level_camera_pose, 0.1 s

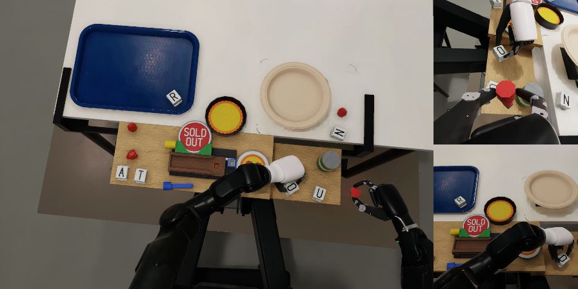R 394 1114 108, -69 68 24, 8 -27 96, 25, tips 0 101 182, 1 141 180, -8 100 123, -30 101 120, -51 110 120. L 233 1227 136, 25 87 -42, 86 0 51, 37, tips 12 104 185, 12 156 185, 14 106 127, 37 110 123, 59 116 121. Camera 1233, 0 98 22, 100 0 0
R599779277431568524508473596025t500500500i500500500m500500500r500500500l500500500 L558807284525587458586500551037t500500500i500500500m500500500r500500500l500500500

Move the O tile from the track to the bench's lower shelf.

R599779277431568524508474596009 L562812283522587456589500546022i500501500
